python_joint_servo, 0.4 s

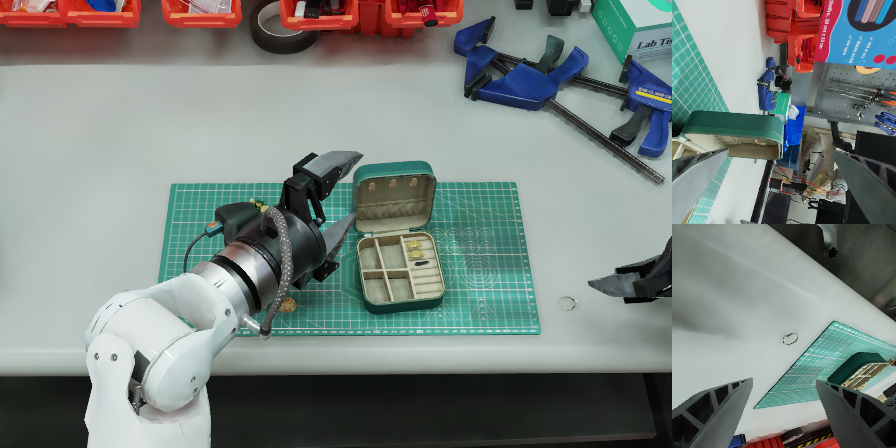R joints -118 20 99 -85 -88 -33 -46, 473 -331 64, 38 55 -74, -48 80 35, 50. L joints 78 -96 -85 -112 -113 28 51, 546 -47 132, 72 -68 -14, 18 -2 98, 83. Camera 2 0 850, 57 -3 -82, -4 -100 0
right.servo_j([-2.062, 0.349, 1.728, -1.480, -1.540, -0.576, -0.803])
right.gripper.move(0.050)
left.servo_j([1.362, -1.683, -1.490, -1.963, -1.974, 0.494, 0.898])
left.gripper.move(0.083)

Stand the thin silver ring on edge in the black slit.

right.servo_j([-2.180, 0.452, 1.776, -1.410, -1.708, -0.337, -0.972])
right.gripper.move(0.043)
left.servo_j([1.360, -1.684, -1.490, -1.963, -1.974, 0.493, 0.898])
